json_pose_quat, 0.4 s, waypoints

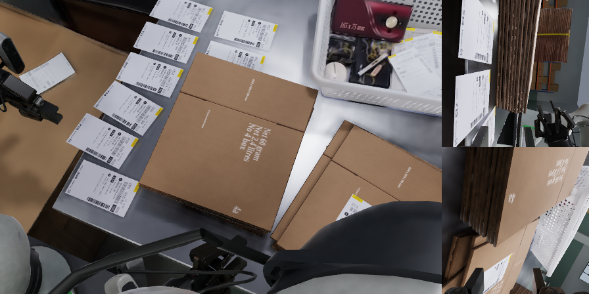R 180 -43 125, 83 -38 -40, 51 24 83, 46. L 305 406 61, -4 -99 -12, 5 -12 99, 34. Camera 68 -68 852, 35 16 -92, 38 -92 -1
{"right": {"position": [0.180, -0.043, 0.125], "rotation": [0.515, 0.587, 0.596, 0.188], "gripper": 0.046}, "left": {"position": [0.305, 0.406, 0.061], "rotation": [0.663, 0.748, 0.005, -0.029], "gripper": 0.034}}

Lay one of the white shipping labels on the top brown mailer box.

{"right": {"position": [0.189, 0.025, 0.090], "rotation": [0.512, 0.556, 0.527, 0.387], "gripper": 0.045}, "left": {"position": [0.303, 0.415, 0.046], "rotation": [0.690, 0.724, 0.005, 0.003]}}
